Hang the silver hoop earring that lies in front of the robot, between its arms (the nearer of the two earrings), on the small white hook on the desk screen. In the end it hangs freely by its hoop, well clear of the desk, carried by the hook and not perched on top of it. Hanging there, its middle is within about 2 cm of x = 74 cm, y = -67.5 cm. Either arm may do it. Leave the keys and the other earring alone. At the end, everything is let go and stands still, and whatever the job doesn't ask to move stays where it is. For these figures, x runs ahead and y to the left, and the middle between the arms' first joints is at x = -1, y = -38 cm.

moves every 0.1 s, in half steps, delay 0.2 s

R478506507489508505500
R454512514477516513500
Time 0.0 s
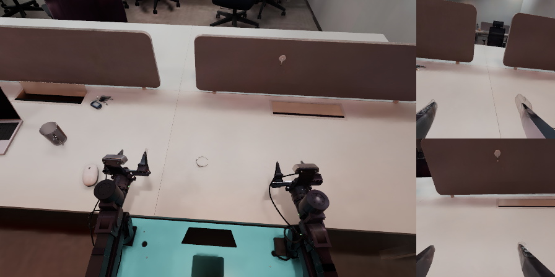C555 R576675349494509599600504506088 L434672358513501599598486487089

R452506518475526517500
R460500520476534518500
R456500520477534520500
R453504520476532521500
R452510518475530519500
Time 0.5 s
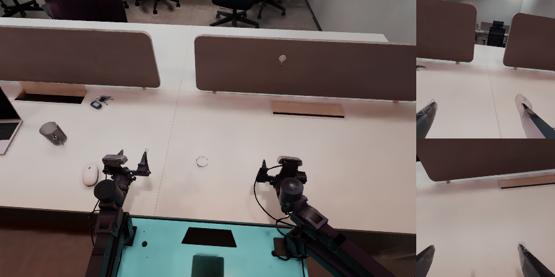C555 R563679353505531595599512491088 L434672358513501599598486487089

R451514516472530519500
R451516513472528519495
R453516512472528519495
R452516511471528517495
R447518511471526517500
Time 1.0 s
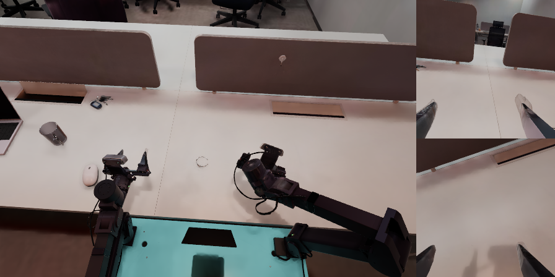C555 R550681358517551584593519470085 L434672358513501599598486487089

R446520510470526516500
R448518508470526516500
R448518508468524517500
R447520507467524515500
R447522507467524515500
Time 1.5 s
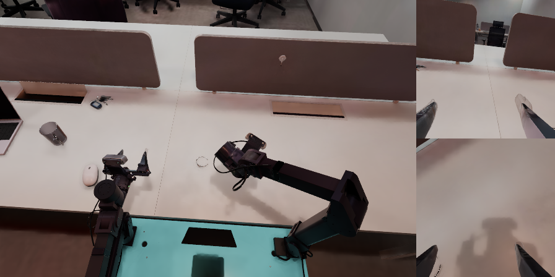C555 R534685363523574564581522445082 L434672358513501599598486487089

R447526507468526514500
R445530508468524514495
R443534509466524513495
R445536508467524512500
R444538506469522511500
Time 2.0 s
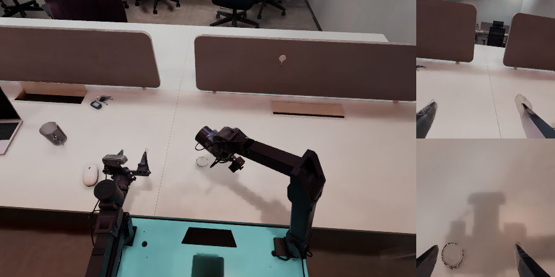C555 R521690367522588542568517428079 L434672358513501599598486487089

R466528499478516507500
R468528500478514507500
R463526503478516507500
R463530503478514507500
R484518494484510501500
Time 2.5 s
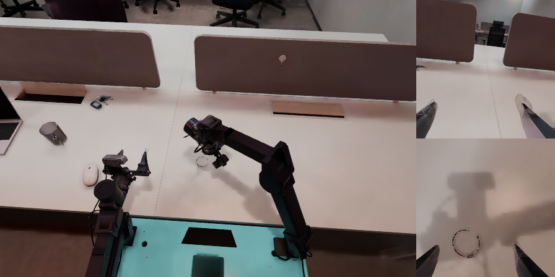C555 R508698370517596522555509417078 L434672358513501599598486487089

R488510496487508502500
R486510497487508502500
R486514497487508502500
R489512495488506501500
R492508496491504501500
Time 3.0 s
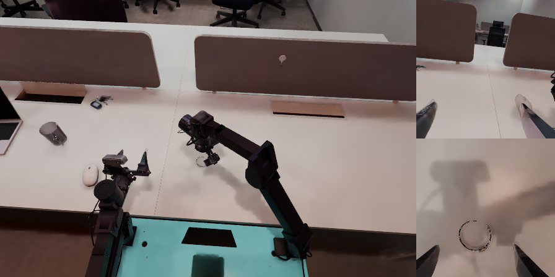C555 R501703372513599510548503412078 L434672358513501599598486487089

R494506494493504500500
R495506496492504498500
R495506496492504498500
R497506492492504498500
R503502491493504497500
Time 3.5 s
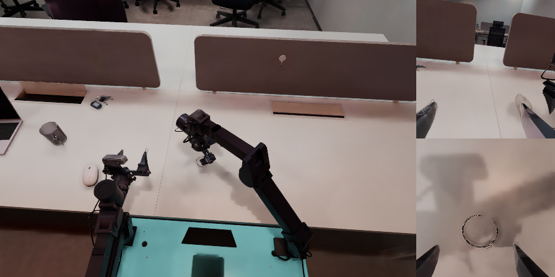C555 R497706373511599505545500411078 L434672358513501599598486487089

R506500491494502499500
R507498493
R507498493
R506494494
R504494495
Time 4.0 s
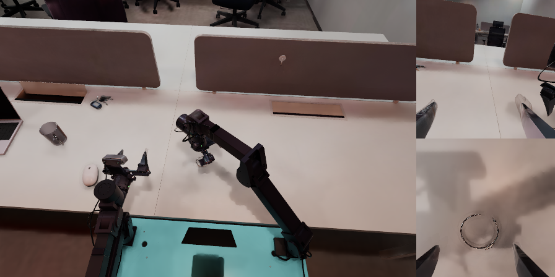C555 R497707373511599502544497410078 L434672358513501599598486487089

R504490495
R504492495
R506494494
R506494494
R506494494
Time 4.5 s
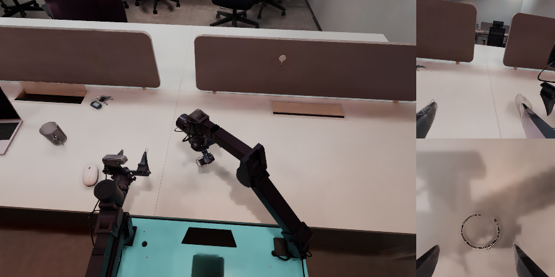C555 R497707373510599503544498410078 L434672358513501599598486487089

R506494494
R506494491
R507494493
R506494494
R504492495
R506492494
R506494494
R506494494
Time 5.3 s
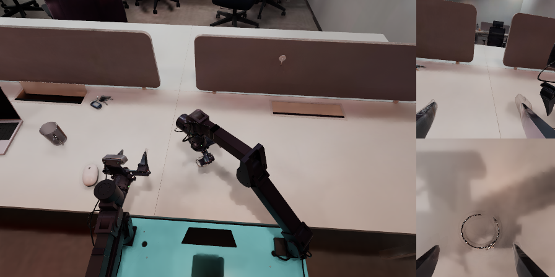C555 R497707373510599503544498410078 L434672358513501599598486487089

R506492494
R506494491
R506494491
R506494494
R504492495
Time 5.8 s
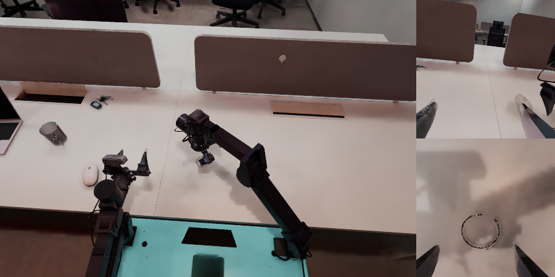C555 R497707373511599502544498410078 L434672358513501599598486487089

R506492494
R507496493
R507496493
R506494494
R506492494
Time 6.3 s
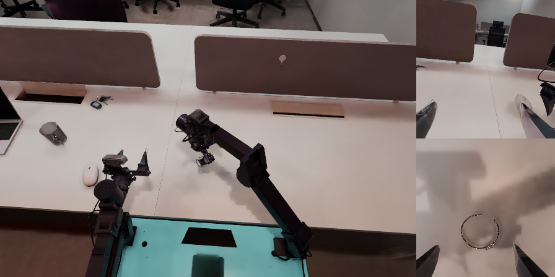C555 R497707373511599502544498410078 L434672358513501599598486487089

R506492494
R504512492498496497500
R503526491498492497500
R501530490499490498500
R498516494503492501500
R499508496503494501495
R501506497502496499495
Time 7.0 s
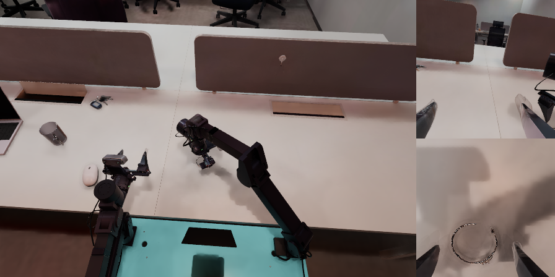C555 R497714372512599501546495411078 L434672358513501599598486487089

R503506498
R505506497
R505508497
R505504497
R505508497501498497495
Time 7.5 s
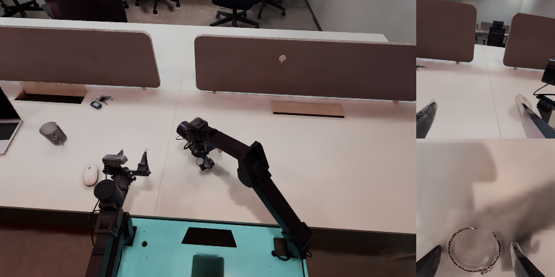C555 R497717372511599502547497412073 L434672358513501599598486487089

R505510497501498497495
R507510496498498497490
R507508493498498497490
R508508490495500496490
R508508487494500494490
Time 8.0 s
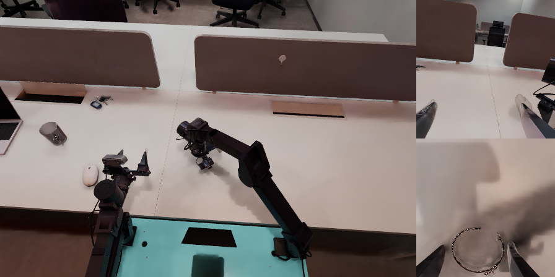C555 R496717373509599505547500412063 L434672358513501599598486487089

R508508487494498494490
R508508487495498496490
R508508487495500496495
R510508486494500494495
R510508486494498494495
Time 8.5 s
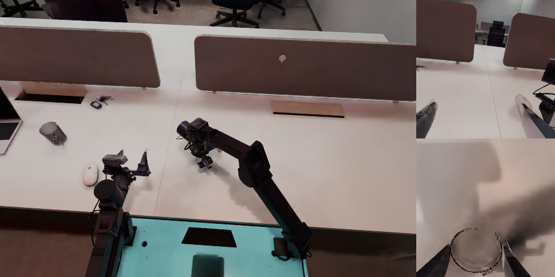C555 R496717373509599505547500412054 L434672358513501599598486487089

R510508486494498494505
R508508487494500494500
R510508486494500494500
R508508487494498494500
R508508487494498494500
R508508487494500494500
R508508487494500494500
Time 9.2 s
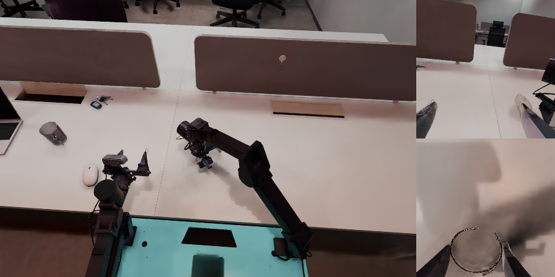C555 R496717373509599505547500412054 L434672358513501599598486487089

R508508487495498496500
R508508487495498496500
R510508486494500494500
R510508486494500494500
R510508486494498494500
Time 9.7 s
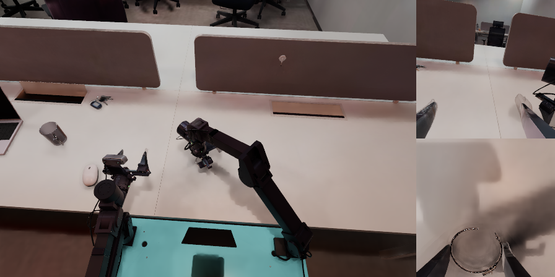C555 R496717373509599505547500412054 L434672358513501599598486487089

R514476493501498494500
R519446497507498493500
R539432519518496491500
R555426543529494493500
R564448556530492492500
R564462560529494493500
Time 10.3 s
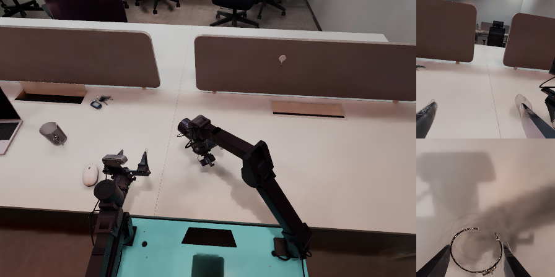C555 R500710375511599511548504413054 L434672358513501599598486487089

R562470557527494494500
R540476538520494494500
R542472542520494494500
R549472544523494494500
R560466554527496494500
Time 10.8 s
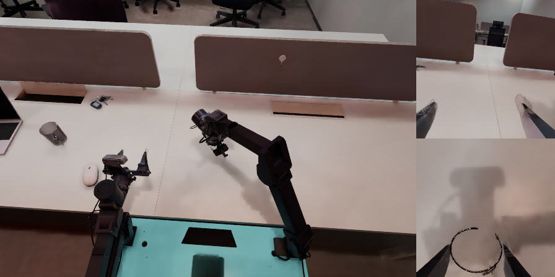C555 R512703386513595530552519417054 L434672358513501599598486487089

R544472545521496496500
R541474543520496494500
R546472544522494493500
R557466553526494492500
R545470542521496496500
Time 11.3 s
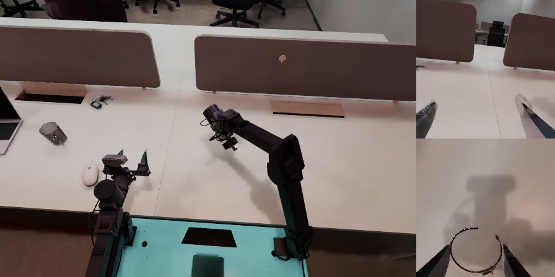C555 R522700396514589544555530422054 L434672358513501599598486487089

R542470542521496496500
R544470545523494494500
R557464556527496494500
R543470543522498493500
R541470540522496493500
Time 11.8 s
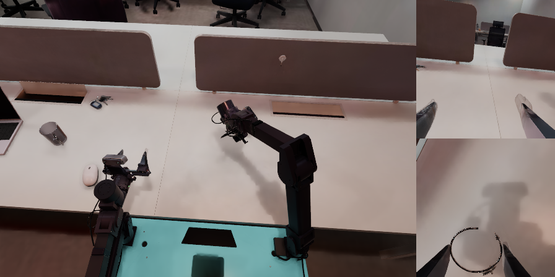C555 R534695406514581558558541429054 L434672358513501599598486487089

R543470543523494494500
R558464555528496495500
R539468541522496497500
R534468540519494497500
R537466545522492497500
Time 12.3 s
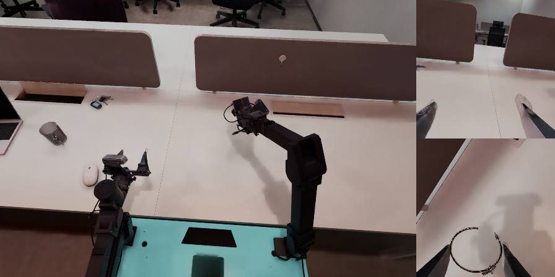C555 R546691417516569570560549438054 L434672358513501599598486487089

R553464554527494497500
R538470539519496497500
R533468538521494496500
R537470545522494497500
R553468554527494497500
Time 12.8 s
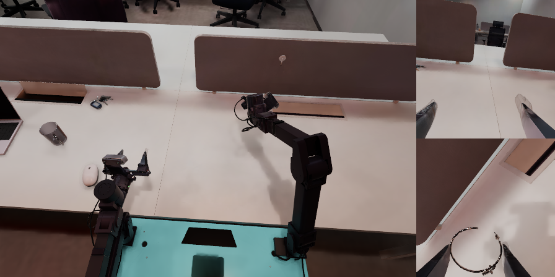C555 R555686427514557581564557449054 L434672358513501599598486487089

R538478539519496497500
R531476539519494497500
R536474546521492496500
R551468555526494495500
R538470539521496496500
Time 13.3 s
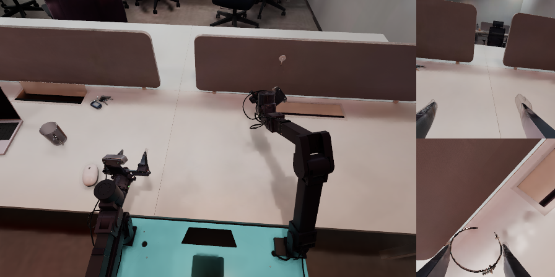C555 R565683436513545588566563459054 L434672358513501599598486487089

R531468539522494497500
R534466547524492496500
R549464556528494495500
R538468539521496496500
R528464539521494496500
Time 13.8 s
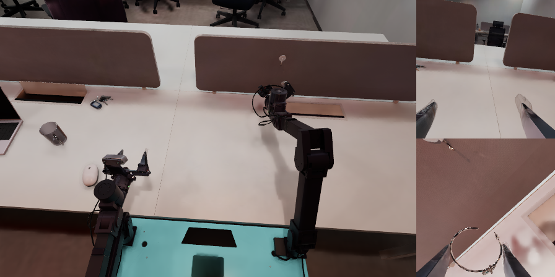C555 R576679447511530595568567471054 L434672358513501599598486487089

R527454547524492496500
R536454550527494497500
R529466533518496498500
R522444548519496497500
R520414569526494495500
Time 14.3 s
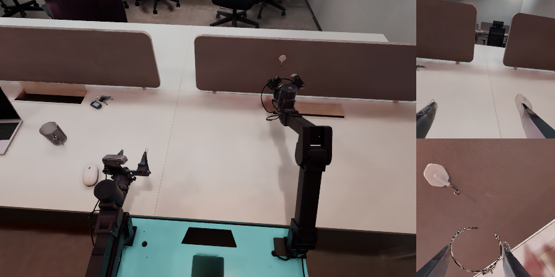C555 R586673457509515598570570483054 L434672358513501599598486487089

R512436547518494495500
R507478514505496497500
hold
R491496501
R494492502
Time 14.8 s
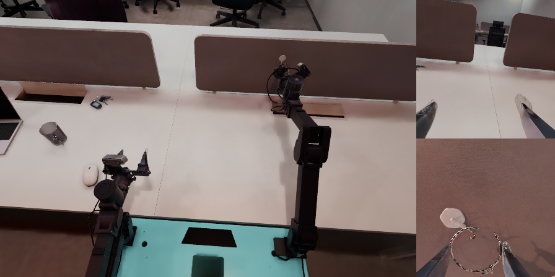C555 R591664467508504600571570492054 L434672358513501599598486487089

R494492502
R493492500
R493492500
R494492499
R494492499
R493492500
R493492500
R494492499
R488498515
R483504528
R484508530
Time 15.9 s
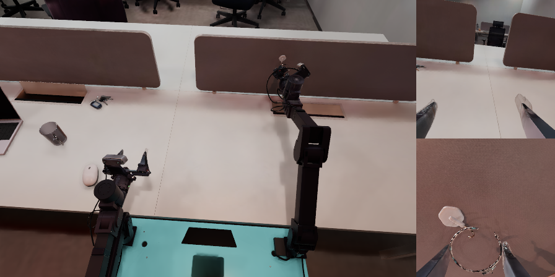C555 R591664467507503600571570492054 L434672358513501599598486487089

R489506527
R496504519
R499506510
R498510504
R498508501
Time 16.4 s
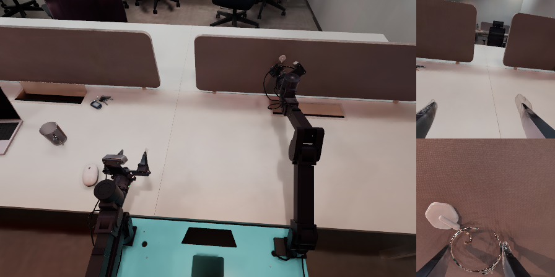C555 R588667473506504600571570493054 L434672358513501599598486487089

R500502500
R500506500
R498510501
R497514499
R497514499
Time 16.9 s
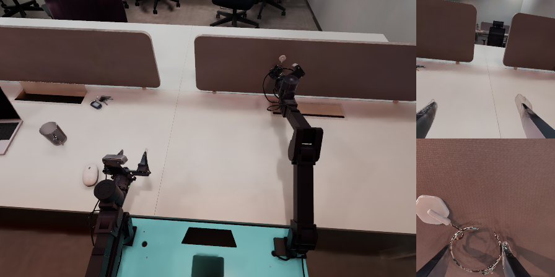C555 R588669474506503600571570494054 L434672358513501599598486487089

R500512500
R498512501
R498512501
R498512501
R498512501
R500512500
R498512501
R498512501
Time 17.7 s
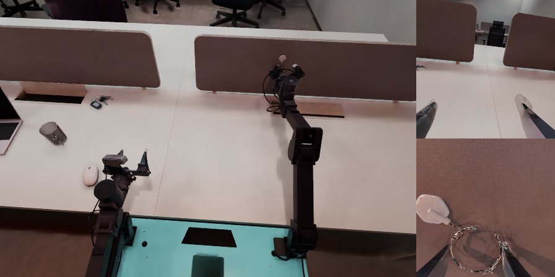C555 R588669474506501600572570495054 L434672358513501599598486487088

R500510500
R499510498
R499512498
R497512499
R498512501
R498510501
R499510498496500501517
R499512498496500501517
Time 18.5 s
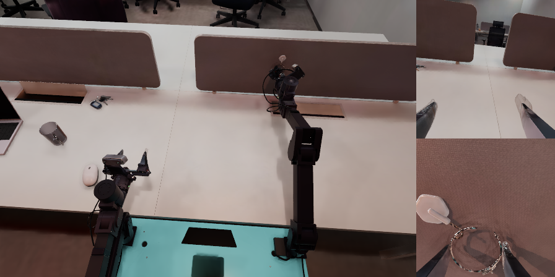C555 R588669474506501600572570495054 L434672358513501599598486487088

R498506501497500499511
R498490501
R499484498
R499480498
R499480498
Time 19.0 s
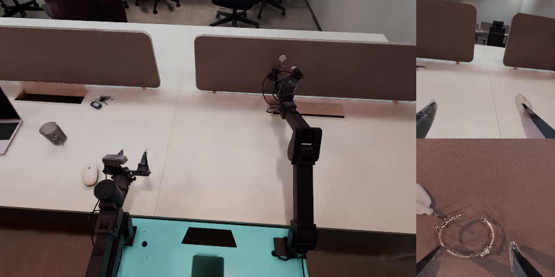C555 R588674474506506600572569492070 L434672358513501599598486487088

R497478485506500501506
R497478471504500499506
R496464455509500499500
R495446450512500499500
R494442456513500498500
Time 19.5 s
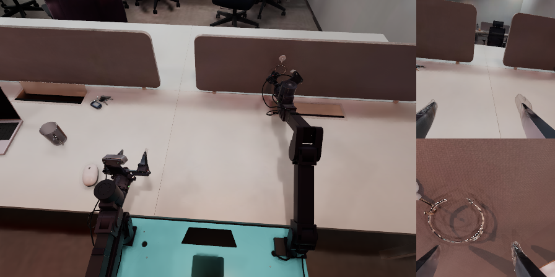C555 R588677469506509599571569489075 L434672358513501599598486487088

R497452473512500499500
R496444469510500501500
R494432456507500500500
R495432467510500501500
R498448487510500501500
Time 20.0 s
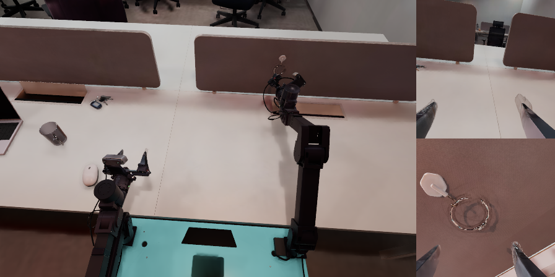C555 R588671460506508600572569490075 L434672358513501599598486487088

R499476496506500501500
R498484497
R499482498
R499480498
R499480498
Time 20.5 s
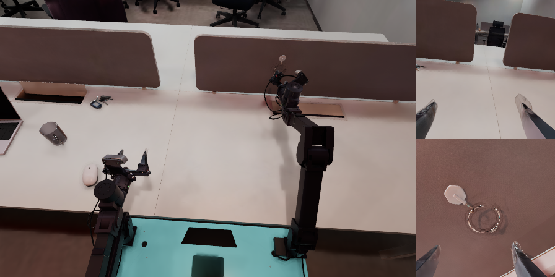C555 R587667458506505600572569492075 L434672358513501599598486487088

R499480498
R499480498
R499480498
R499482498
R499484498
R499488498
R499488498
R499488498
R499490498
R499490498
R500492500
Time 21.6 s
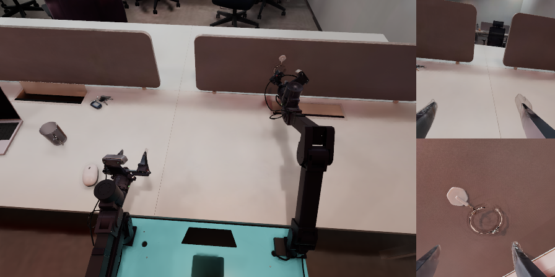C555 R587666458506505600571570493075 L434672358513501599598486487088

R500496500
R500496500
R500496500
R500496500
R500496500
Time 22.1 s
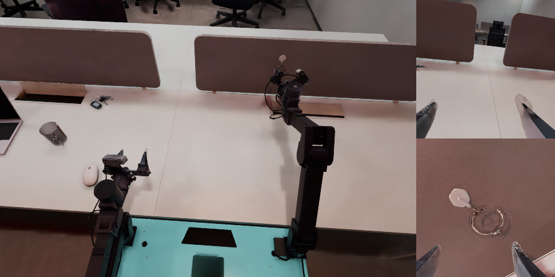C555 R587665458506504600571570493075 L434672358513501599598486487088

R500496500
R500496500
R500496500
hold
hold
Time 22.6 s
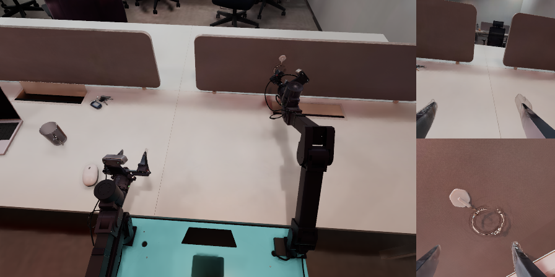C555 R587665458506504600571570493075 L434672358513501599598486487088

hold
hold
hold
hold
hold
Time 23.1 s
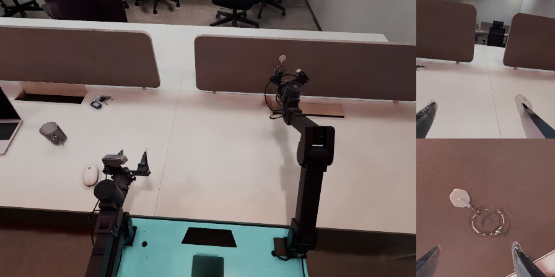C555 R587665458506504600571570493075 L434672358513501599598486487088

done
